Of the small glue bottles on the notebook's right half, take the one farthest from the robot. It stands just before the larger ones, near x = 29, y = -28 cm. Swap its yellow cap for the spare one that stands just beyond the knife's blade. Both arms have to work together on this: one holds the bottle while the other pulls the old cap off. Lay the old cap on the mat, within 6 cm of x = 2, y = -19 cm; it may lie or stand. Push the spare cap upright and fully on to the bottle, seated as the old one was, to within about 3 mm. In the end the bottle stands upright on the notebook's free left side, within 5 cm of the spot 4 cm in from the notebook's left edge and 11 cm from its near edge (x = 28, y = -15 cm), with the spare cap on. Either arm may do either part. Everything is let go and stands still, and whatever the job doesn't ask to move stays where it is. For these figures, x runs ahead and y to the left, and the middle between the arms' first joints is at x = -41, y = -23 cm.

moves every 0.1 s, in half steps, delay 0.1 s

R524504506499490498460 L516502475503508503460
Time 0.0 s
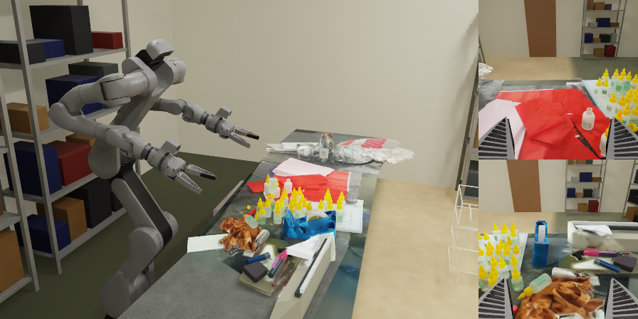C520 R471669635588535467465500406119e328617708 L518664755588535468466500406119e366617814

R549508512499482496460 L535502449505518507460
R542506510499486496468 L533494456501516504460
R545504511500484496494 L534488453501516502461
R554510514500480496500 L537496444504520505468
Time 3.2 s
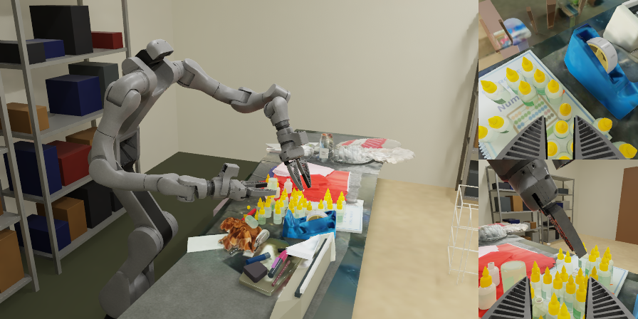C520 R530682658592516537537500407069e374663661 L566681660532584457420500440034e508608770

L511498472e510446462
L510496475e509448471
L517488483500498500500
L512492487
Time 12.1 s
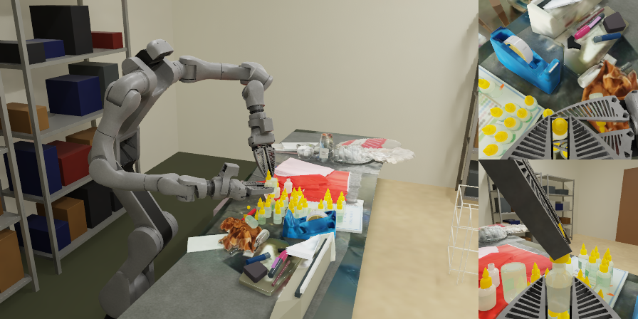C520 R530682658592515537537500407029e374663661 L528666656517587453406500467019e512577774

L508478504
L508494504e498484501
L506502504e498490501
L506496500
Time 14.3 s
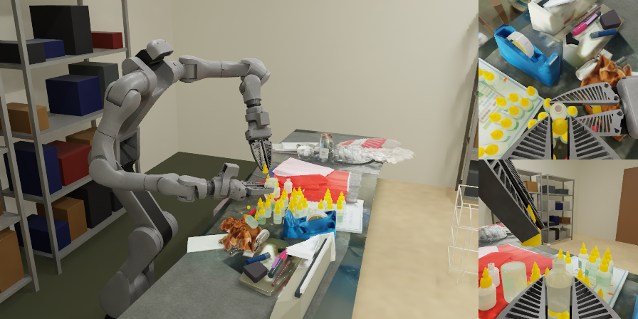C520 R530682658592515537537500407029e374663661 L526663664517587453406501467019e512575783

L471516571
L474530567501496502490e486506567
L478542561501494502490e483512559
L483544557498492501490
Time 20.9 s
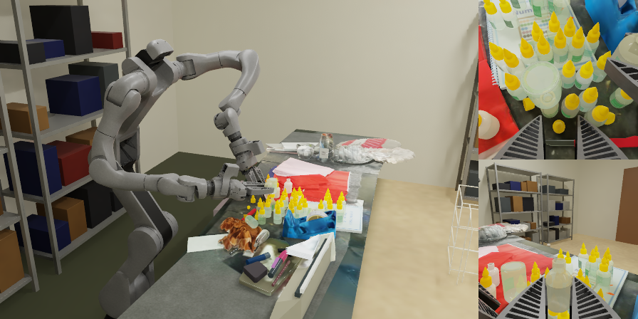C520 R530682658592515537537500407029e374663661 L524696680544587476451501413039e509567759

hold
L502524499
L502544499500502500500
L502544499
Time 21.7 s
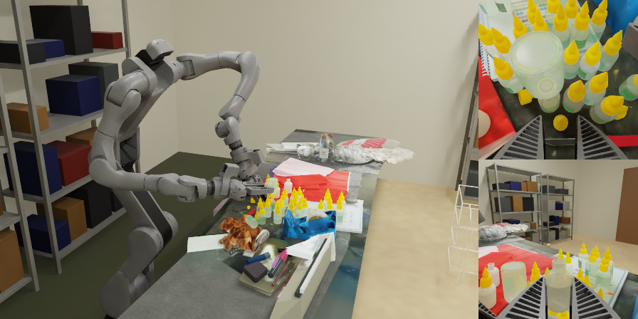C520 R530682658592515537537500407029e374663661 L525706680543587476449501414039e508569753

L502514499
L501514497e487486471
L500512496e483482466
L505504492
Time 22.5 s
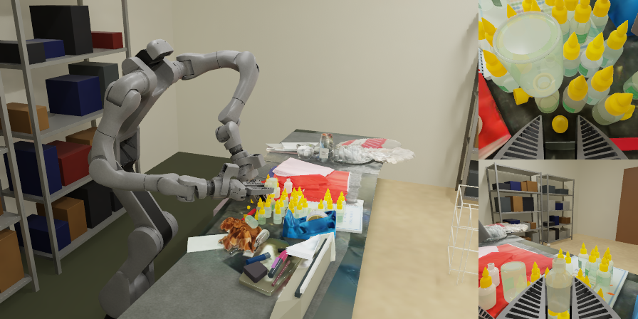C520 R530682658592515537537500407029e374663661 L525711680543587475449501414039e505569747

L503498497
hold
hold
L502498499500500500461
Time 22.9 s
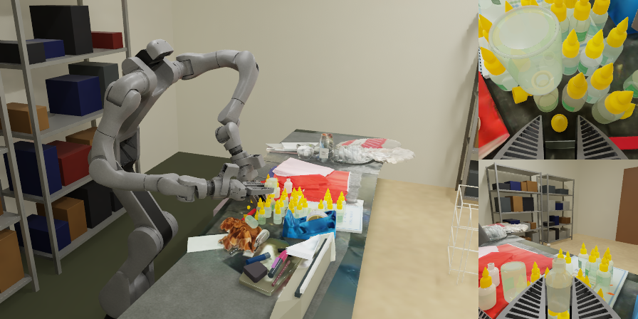C520 R530682658592515537537500407029e374663661 L525711680543587475449501414039e505568745

L502498499500500500461
L502500499500500500480
L500500500500500500482
L500500500500502500482
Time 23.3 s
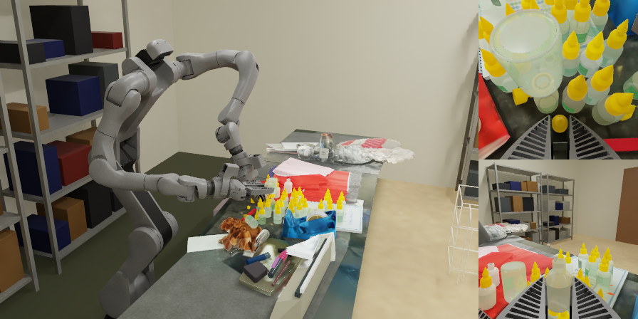C520 R530682658592515537537500407029e374663661 L525711680543587475449501414019e505568746

L498502501500502500482
L493476505
L489450506
L484416508
L481398511
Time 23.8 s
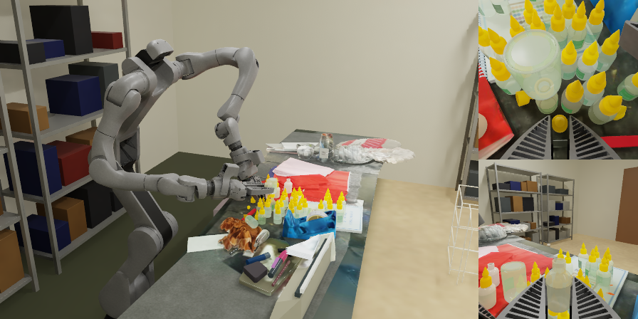C520 R530682658592515537537500407029e374663661 L524704680543587474448500414019e504562748

L484406504500512500490
L492422496500524500490e477416541
L494420489500534500490e470416547
L495410487502536499490
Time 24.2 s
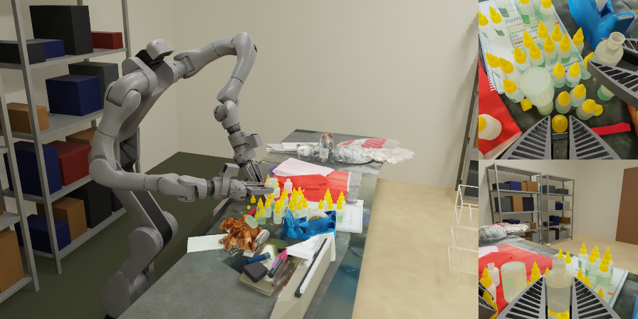C520 R530682658592515537537500407029e374663661 L521687680539587470440500420019e501547756

L496410484501538497490
L498414482499540498490
L505428479499538498490e481460552
L513440476501536497490e487476539
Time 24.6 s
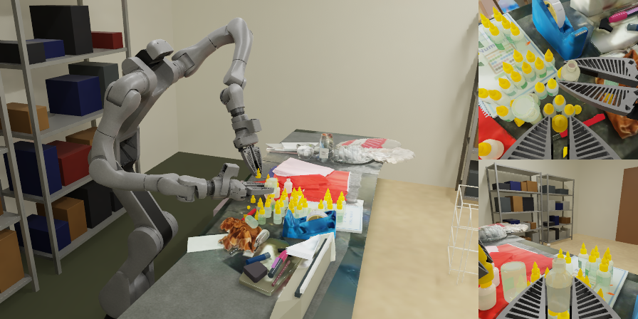C520 R530682658592515537537500407029e374663661 L519671676530587460420500439019e495534765

L520460463501530497490
L527474456502522499490
L523486458502518499490
L514494474502512499490
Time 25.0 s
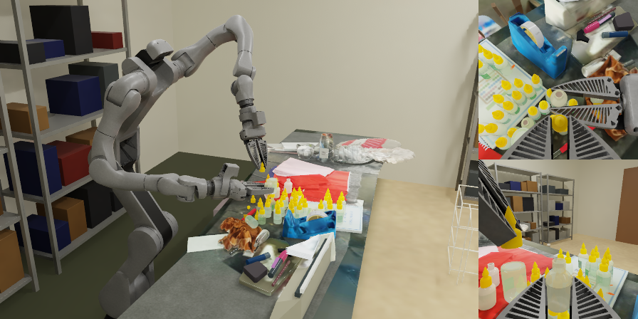C520 R530682658592515537537500407029e374663661 L523663667522587455410500455019e493531767

L511502479502510499490
L511506479502510499490
L510508481502510499490
L508506486502508499490
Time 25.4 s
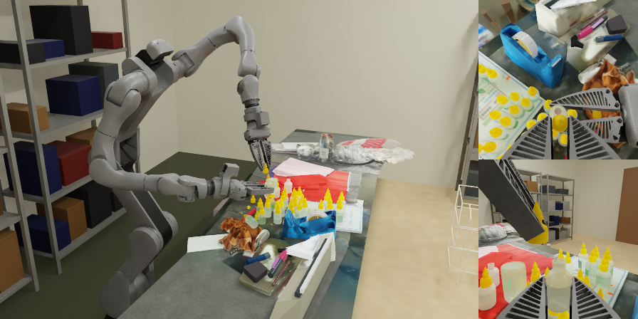C520 R530682658592515537537500407029e374663661 L526662662519587454408500462019e493533763

L507506489502506499490
L505506492
L504506492502506499490e508512497
L504504492502506499490e508512499
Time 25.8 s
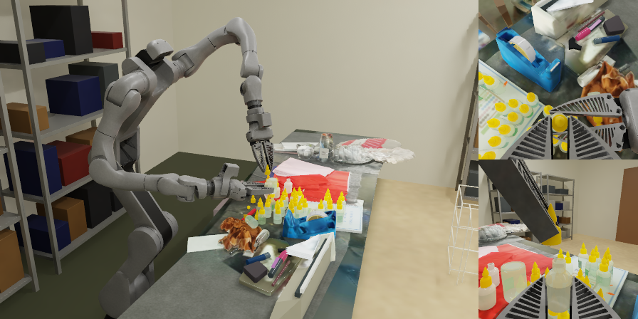C520 R530682658592515537537500407029e374663661 L528662659518587453406500465019e494534760

L505506496
L506506498500504500490
L502506499
L501504504
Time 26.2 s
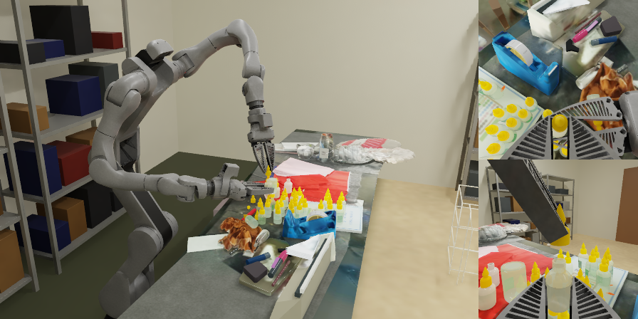C520 R530682658592515537537500407029e374663661 L528663657517586452405500467019e495535760

L501504504
L501504504
L501504504
L501504504
L501502504
L501502504
hold
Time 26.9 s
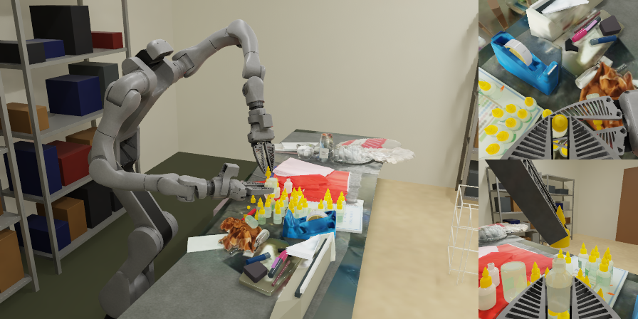C520 R530682658592515537537500407029e374663661 L528663657516586453405500468019e495536760

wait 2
L501508502
L500514500
L502518499
L501516497
L500518496
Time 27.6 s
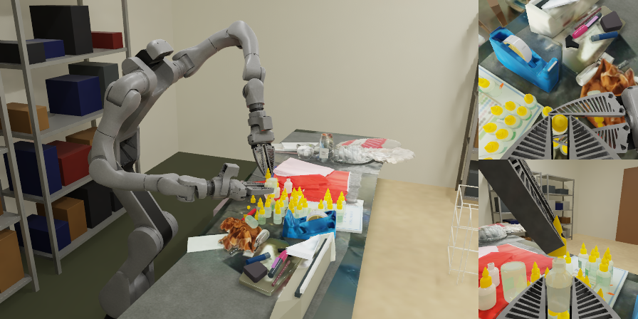C520 R530682658592515537537500407029e374663661 L528666658516587453405500468019e496537759

L500520496
L499524498
L497526499
L497516499
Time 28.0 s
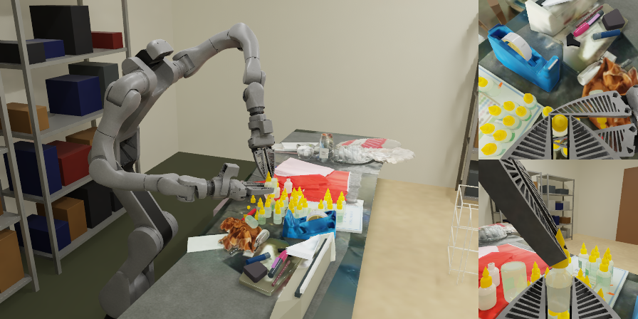C520 R530682658592516537537500407029e374663661 L529669657517587453405500468019e497539759

L497514499
R501496502 L498516501
R501496502 L498518501
R501496502 L498514501
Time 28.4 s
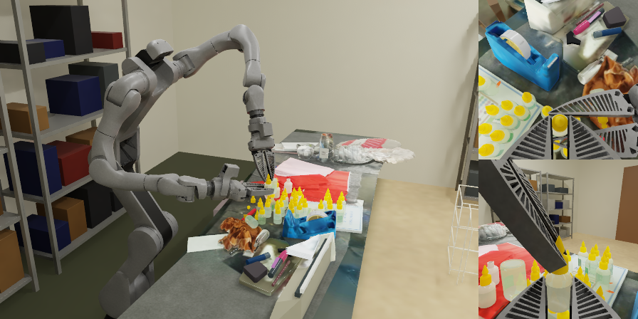C520 R530683658592516537537500407029e374663661 L529672657517586452405500468019e498541758

R501494504 L497512503
R501490504 L497508503
R501490504 L497508503
R500490504 L497508503
R500490504 L497498503
R500490504 L497490503
R501490504 L497492503e503500508
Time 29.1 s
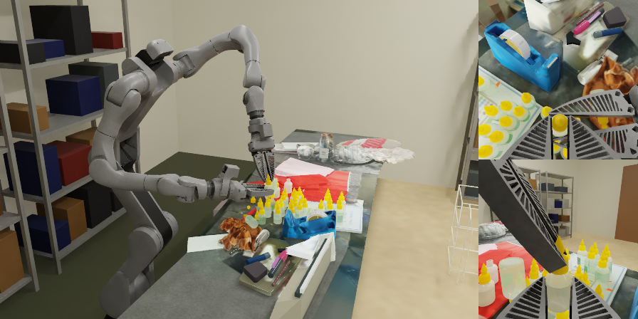C520 R530683658592516536537500407029e374663661 L529672657517586452405500468019e498541758

R500494504 L497498503e505504507
L497502503
L496502501
L496504501
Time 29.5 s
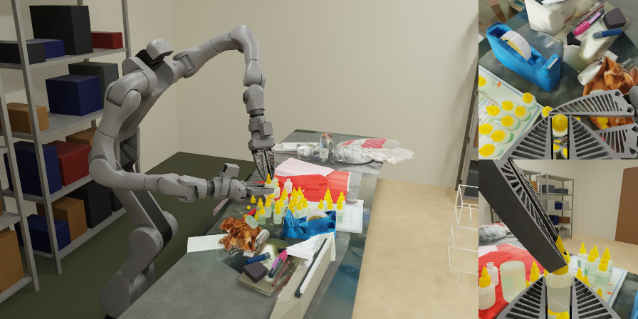C520 R530682658592516537537500407029e374663661 L529671657517586453405500468019e498541759

L496504501
L496504501
L496502501
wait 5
R501500502500498500533
R500500500500498500533
R500500500500500500530
R502504495500502500507
R502506493
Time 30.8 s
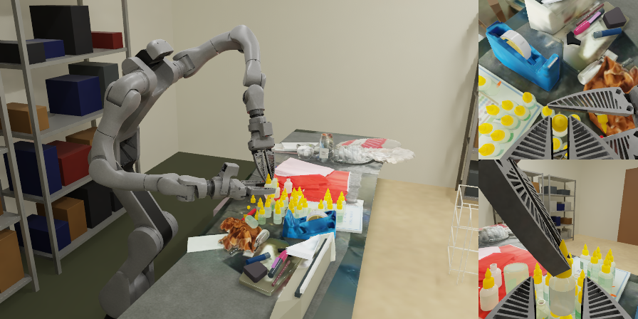C520 R529681659591515538538500408060e374663661 L529671657517587453405500468019e498541759

R502510493
R502510493
R480506486 L528496511
R459500477 L555492522
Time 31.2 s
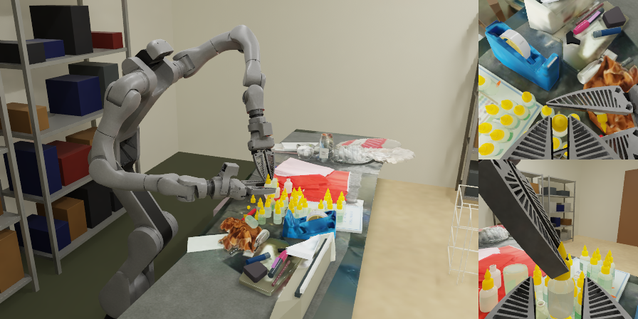C520 R529681659592514538538500407060e374662661 L529671657516587453405500468019e499541759

R463504482 L554490520
R463508486 L554490520500492500490
R457504482 L563492526500486500490
R461506482 L558492524500486500490
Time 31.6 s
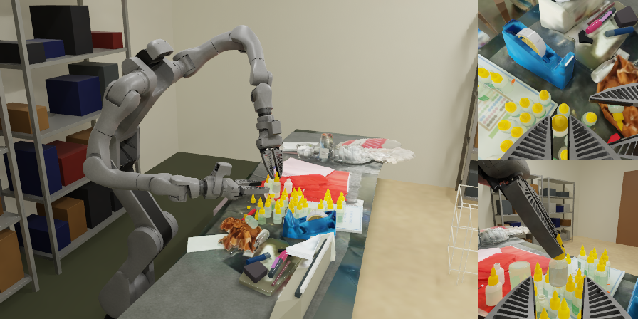C520 R522679655592514537538500407060e369661661 L539671662518587453406501466019e500542761

R479510491 L556494524500484500490e511512519
R493510494 L564496530500482500490e514516520
R498510494 L571502536499480503490
R498510494 L570500534499482503490
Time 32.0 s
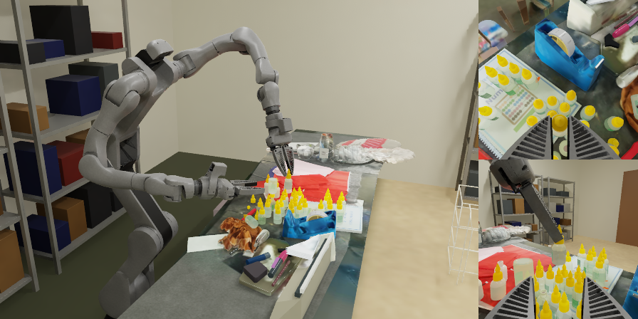C520 R519679654592514537538500407060e366660661 L551670667523587456410501456019e501544764

R498510494 L567498533499482503490
R498510494 L567498531501482502490
R498510494 L567500533500480500490
R498508494 L567502533500478500490e512520509
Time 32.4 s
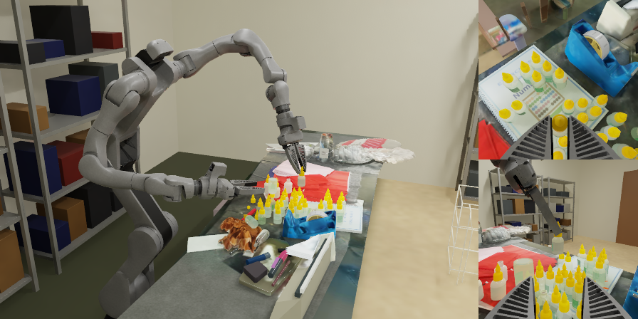C520 R519679654592514537538500407060e365660661 L564670674528587459416501446019e503546765

R499506496 L565502532499478503490e514522508
R499504498 L553528528499484503490
R499504498 L542552523499490503490
R501504497 L533552515500494500490
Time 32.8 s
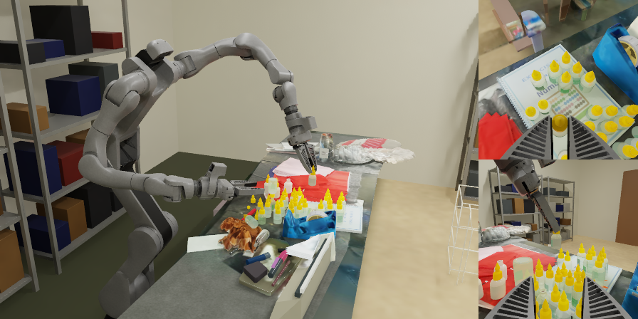C520 R518679654592514537538500407060e365660661 L576673680532587462423501436019e505550766

R501504497 L519556506
R501504497 L508562497
R501504497 L501564497e516548498
R501504497 L503546497e513540501
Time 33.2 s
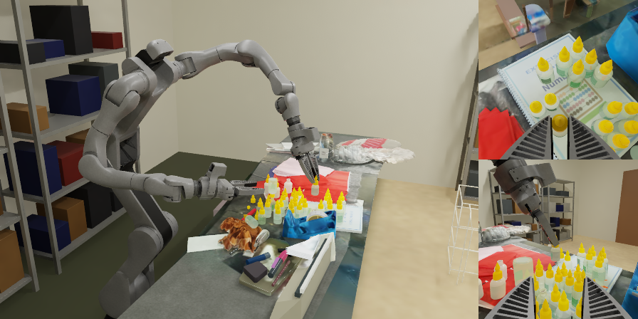C520 R518679654592514537538500407060e365660661 L578684681533587463424501435019e507558763

R501504497 L503540503
R501504497 L505532502
L506526498
L506520498
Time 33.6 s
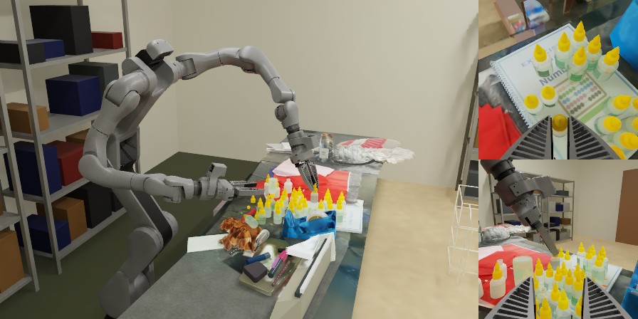C520 R518680654592515537538500407060e365660661 L578692682533587463424501435019e509564763

L505516496
L505510496
L503508497
L506506498
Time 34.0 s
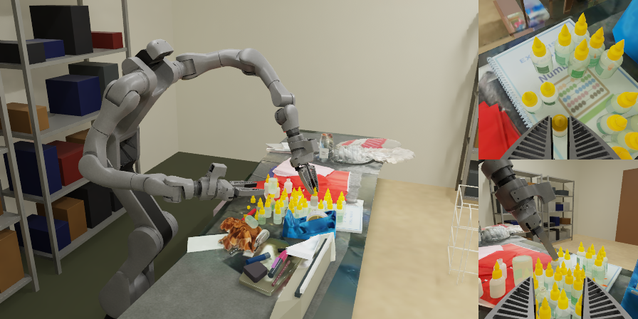C520 R518680654592515537537500407060e365660661 L578696682533587463424501435019e510566762

L506508498
L505508496
L503508497
L504506499
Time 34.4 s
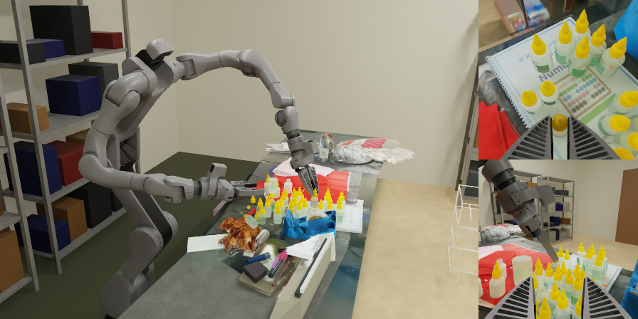C520 R518680654592515537537500407060e365660661 L579697681533587463424501434019e510567762

L502504499498500501522
L500504500500500500522
L499504503500500500520
L502500499
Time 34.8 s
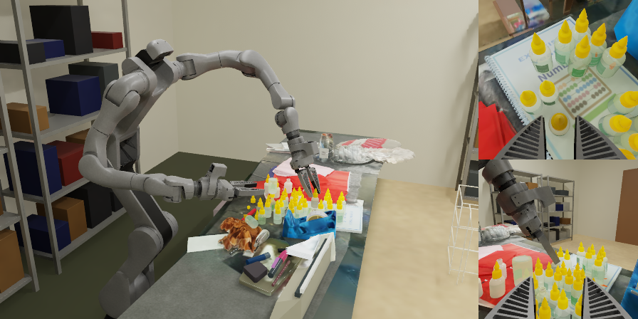C520 R518680654592515537537500407060e365660661 L579698681533587463424501435038e510568762

hold
L504498499
L504498499
L504498499
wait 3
L499472503
L498446505
L488424513
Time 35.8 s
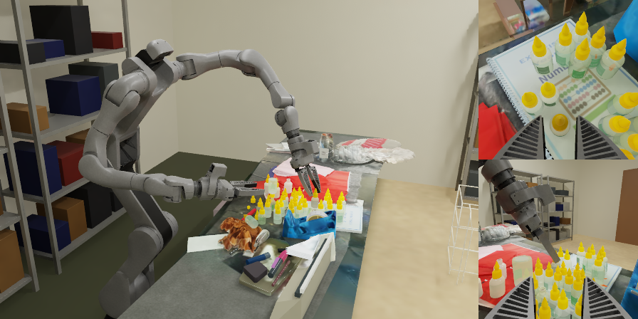C520 R518680654592515537537500407060e365660661 L579695682533587463424501435039e510566763

L478416521
L472424529
L470436534e491462567
L480464522e496484546
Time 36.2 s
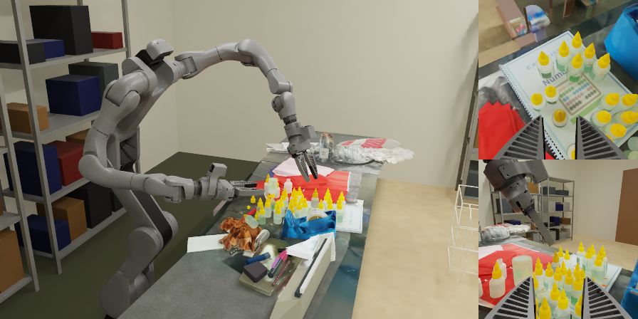C520 R518680654592515537537500407060e365660661 L575681686533586462424501435039e508556771

L492490514
L496500506
L494502502
L496502501
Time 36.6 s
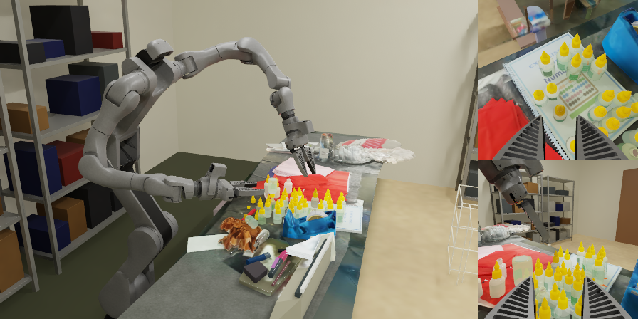C520 R518680654592515537537500407060e365660661 L574678688533586462425500434039e507555776

L496500501
L496500501
L496500501
L496500501
L496500501
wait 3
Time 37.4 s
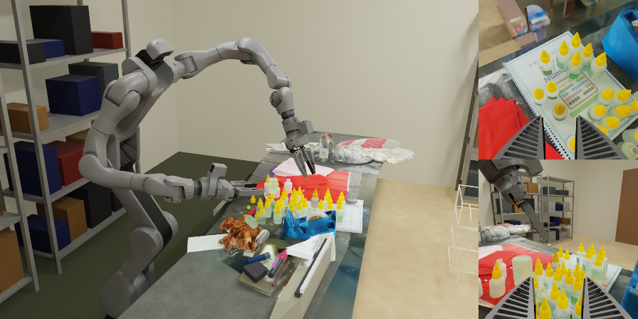C520 R518680654592515537537500407060e365660661 L573678688533587463425501434039e507555776

hold
hold
hold
hold
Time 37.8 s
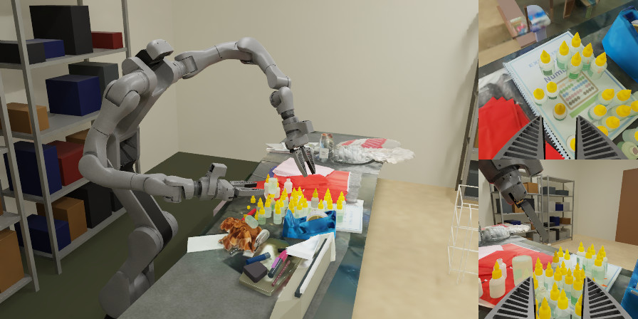C520 R518680654592515537537500407060e365660661 L573678688533587463424501434039e507554776

hold
hold
hold
hold
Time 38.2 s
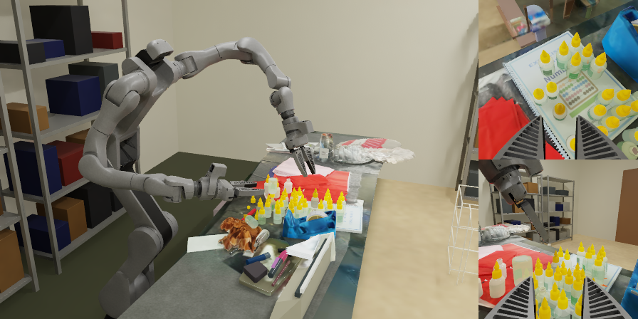C520 R518680654592515537537500407060e365660661 L573678688533587463424501434039e507554776

hold
hold
hold
hold
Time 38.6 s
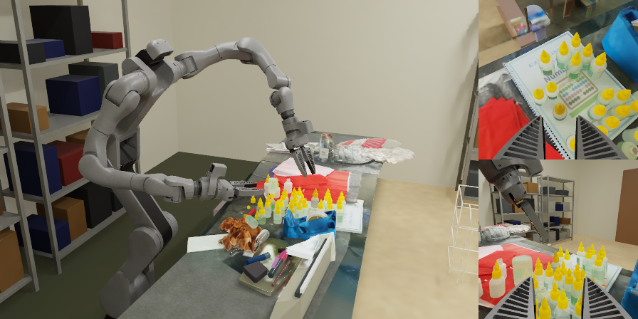C520 R518680654592515537537500407060e365660661 L573678688533587463424501435039e507554776

done
